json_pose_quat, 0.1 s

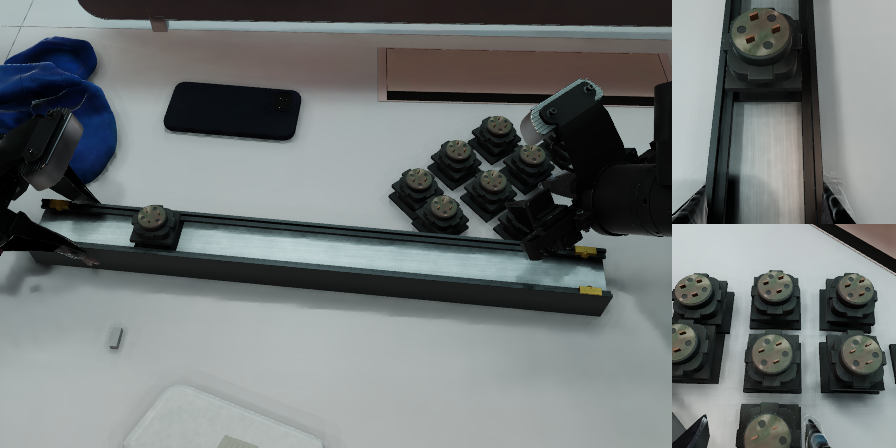R 496 -195 64, 56 46 -69, 63 -78 -1, 48. L 473 249 39, -7 -70 -71, -100 9 1, 54. Camera 80 -13 593, 58 1 -81, 2 -100 0
{"right": {"position": [0.496, -0.195, 0.064], "rotation": [0.135, -0.867, -0.305, -0.370], "gripper": 0.048}, "left": {"position": [0.473, 0.249, 0.039], "rotation": [0.287, 0.623, -0.682, 0.254], "gripper": 0.054}}

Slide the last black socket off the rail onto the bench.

{"right": {"position": [0.484, -0.132, 0.085], "rotation": [0.174, -0.834, -0.372, -0.369], "gripper": 0.049}, "left": {"gripper": 0.013}}
